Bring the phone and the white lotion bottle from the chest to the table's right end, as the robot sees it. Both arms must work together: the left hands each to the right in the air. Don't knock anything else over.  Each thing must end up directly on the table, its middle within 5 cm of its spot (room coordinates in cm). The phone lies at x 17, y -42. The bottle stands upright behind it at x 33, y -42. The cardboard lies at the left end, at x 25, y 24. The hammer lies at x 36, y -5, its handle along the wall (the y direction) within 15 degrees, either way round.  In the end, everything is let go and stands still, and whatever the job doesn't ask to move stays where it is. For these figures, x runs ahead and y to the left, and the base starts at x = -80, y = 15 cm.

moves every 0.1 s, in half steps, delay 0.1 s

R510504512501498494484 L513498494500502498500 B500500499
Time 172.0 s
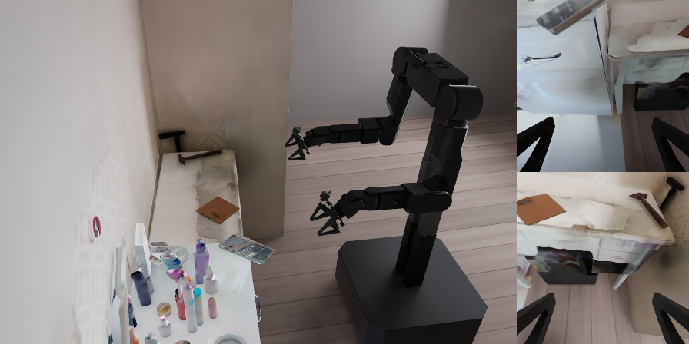C535 R535786708415553499490486598099e652761729 L554784572418553478483514598099e672761584

R521510521502494488484 L527492484500504498500
R542514557507490481475 L562484467500508498500
R566518587512486471485 L594482441499512494500
R583518607515482466476 L619474422497514492500
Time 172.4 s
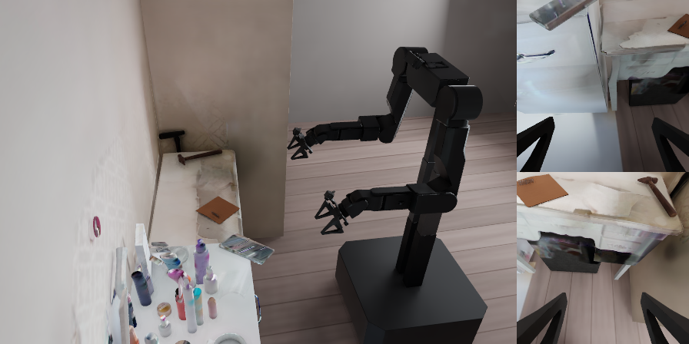C535 R543791715425566494480485597065e654758738 L564783571419557487492510599099e681759579

R587516610513480464485 L625464421497516493500
R581512607513480466487 L626460424497518493500
R578514600515480466500 L628464424495518491500
R560510575512486473500 L628464424495518491500
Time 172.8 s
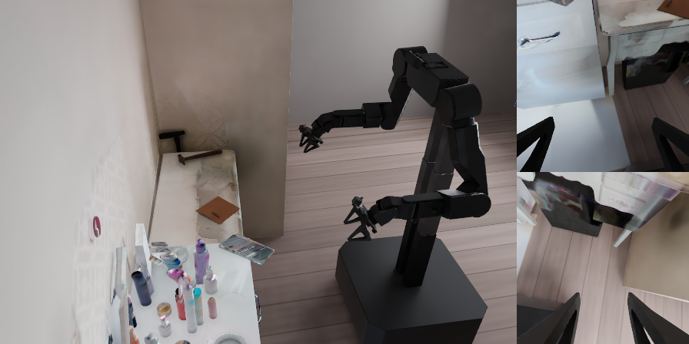C535 R560796735447584491461486591045e661750755 L589779558422562500506508600099e704748565

R544510557509490481500 L628466426497518492500
R526510526503494490500 L626468426496518489500
R516510516503500494500 L626470425496518489500
R511510508 L624470429497518490500
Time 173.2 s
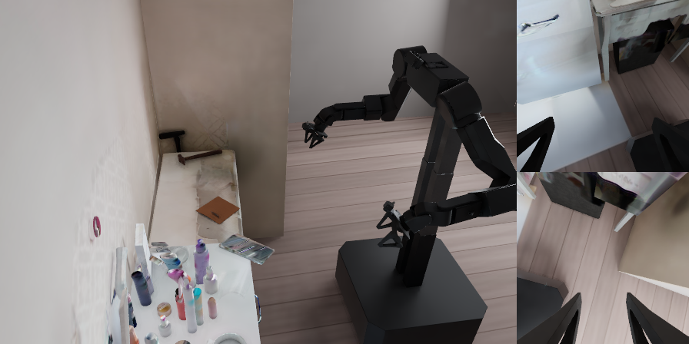C535 R564796741453588492456485589045e662745763 L614773547426566512521505598099e724728553

R509510505 L628476424498516488500
R509508505 L629480418498514486500
R509508505 L630482416500514484500
R509508505 L617480422500512488500
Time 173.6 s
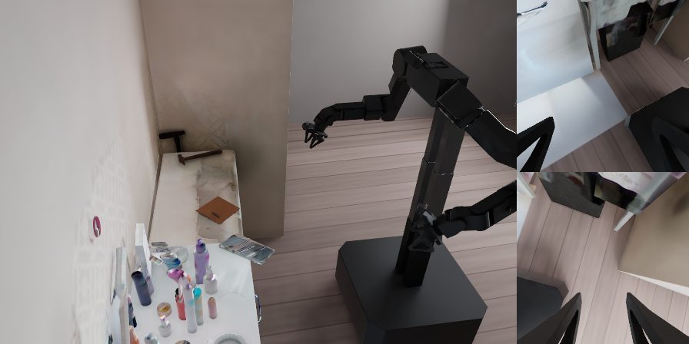C535 R564796741453588492456485589045e662745763 L639768537434570525537501593099e736708548

R507506505 L604484424498510488500
R503504505 L575490444497506492500
R501502504 L547492454497502493500
R499502504 L520494475
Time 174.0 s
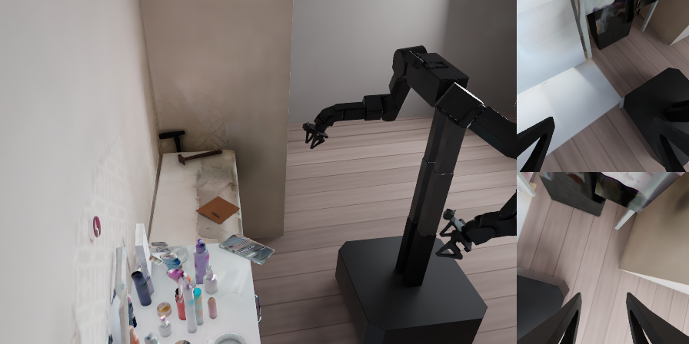C535 R565797741454588492456485589045e663745763 L655765528438573530542499591099e740697547

R499502504 L509498481
R501502504 L500498488
L500498488
L500498488
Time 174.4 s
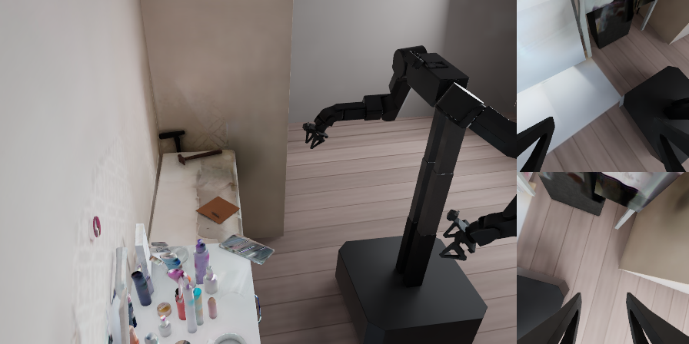C535 R565797742454589492456485589045e663745763 L655765527439573529542499591099e740697547

L501500490
L501500492
hold
hold
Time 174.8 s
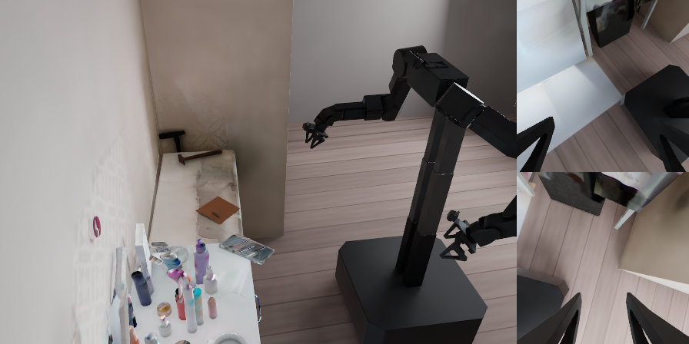C535 R565797742454589492456485589045e663745763 L656765526439574529542499591099e740696547

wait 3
B505499500
B510498500
B515497499
B519496499
B520496499
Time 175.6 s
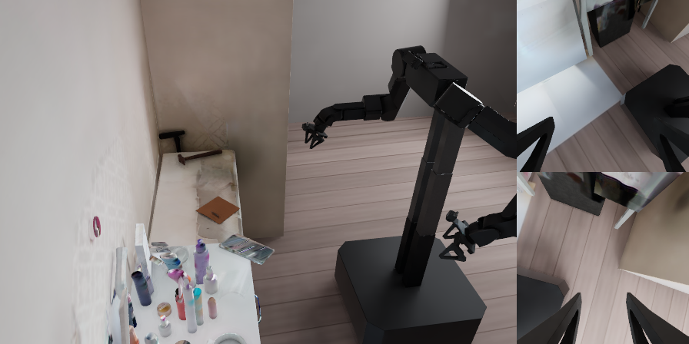C535 R563797742454589492456485589045e661745763 L653765526439574529542499591099e738696546

B521496499
B520496499
B520495499
B520495499
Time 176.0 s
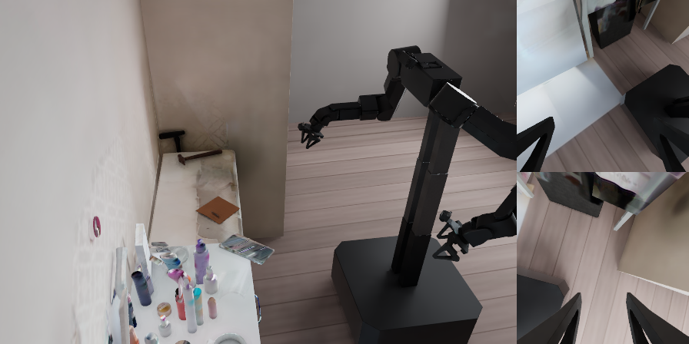C535 R558797742454589492457485589045e656745763 L648765526439574529542499591099e732696546

B521495499
B521495499
B521495499
B521495499
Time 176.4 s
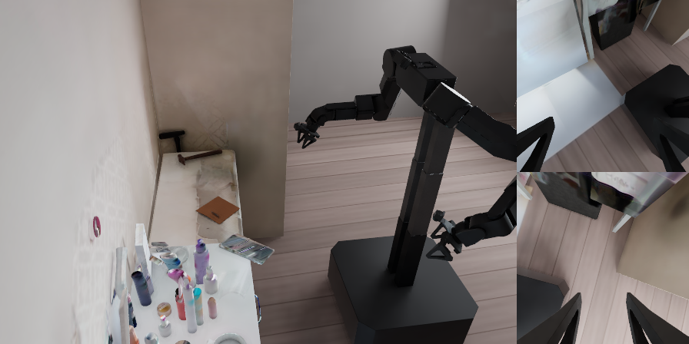C535 R553797742454589493457485589045e651745763 L643765526439574529542499591099e727696547

B520495499
B520495499
B520495499
B520495499
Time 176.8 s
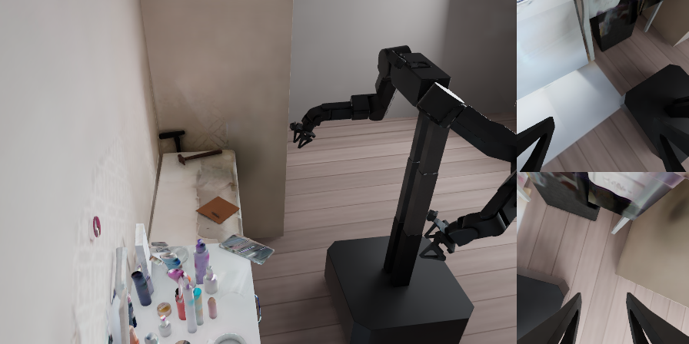C535 R549797743454589493457485589045e646745764 L638765527440574529543499590099e722696547

B521495499
B521495499
B521495499
B521496499
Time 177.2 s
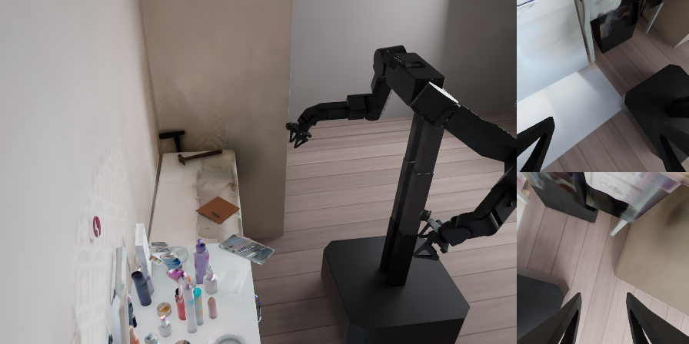C535 R544797743454589493457485589045e642745764 L633765527440574529543499590099e718696547

B520496499
B520496498
B520495498
B520495499
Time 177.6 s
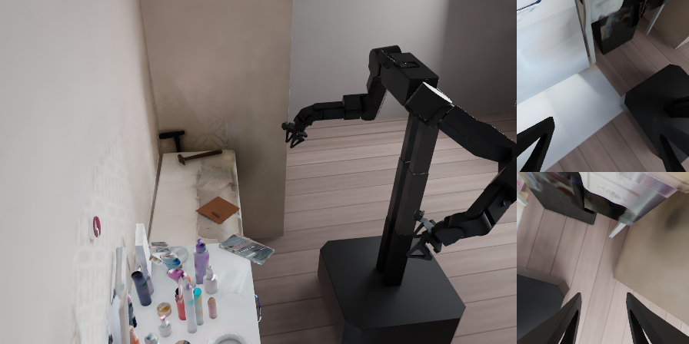C535 R539797744454589493457485589045e637745764 L627765527440574529543499590099e712696547

B521495499
B521495499
B521495499
B521495499
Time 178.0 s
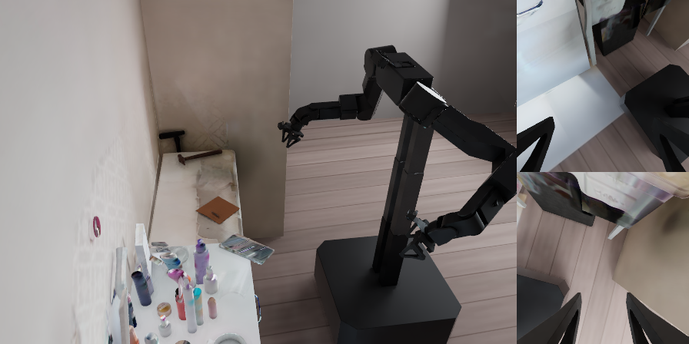C535 R534797744454589493457485589045e632745764 L622765528440574529543499590099e706696547

B520495499
B520495499
B520495499
B520495499
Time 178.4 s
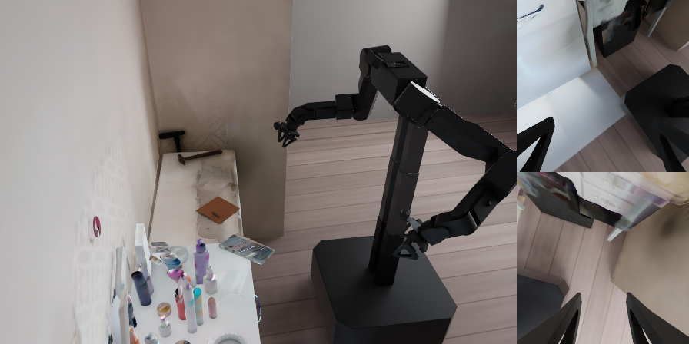C535 R530797745454589493457485589045e628745765 L617765528440574529543499590099e702696547

B521495499
B521495498
B521496499
B521496499
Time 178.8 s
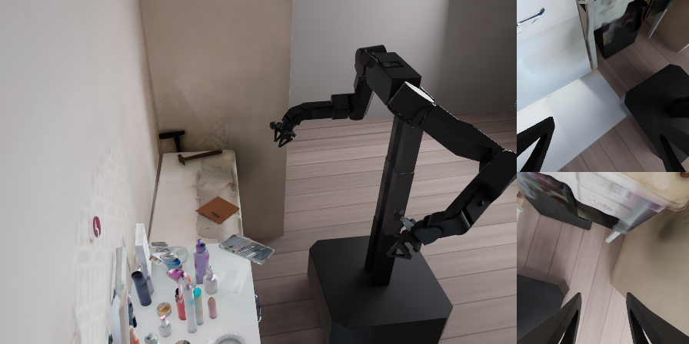C535 R524797745454589493458485589045e622745765 L611765528440574529543499590099e696696547

B520496499
B520495499
B520495499
B520495499
